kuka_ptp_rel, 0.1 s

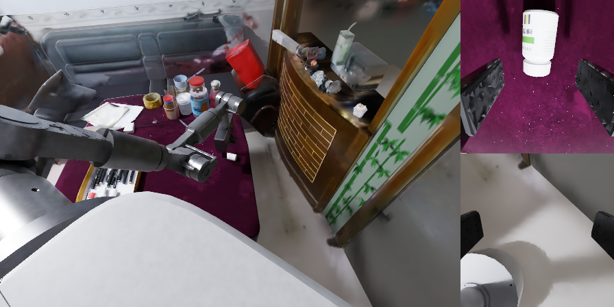R joints 90 -81 -85 -108 10 83 -1, 361 -369 52, 43 1 -90, -2 -100 -1, 94. L joints -129 -94 85 -52 6 87 69, 630 467 63, 7 0 -100, -93 -37 -7, 60. Torso joints 343. Base. Head 34 49. Camera 50 36 870, 54 38 -75, 57 -82 -1

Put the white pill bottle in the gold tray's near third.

L: PTP_REL {A1 -0.29, A2 -0.26, A3 0.78, A4 0.78, A5 -0.30, A6 -0.37, A7 0.52}
L: GRIP(58.2)
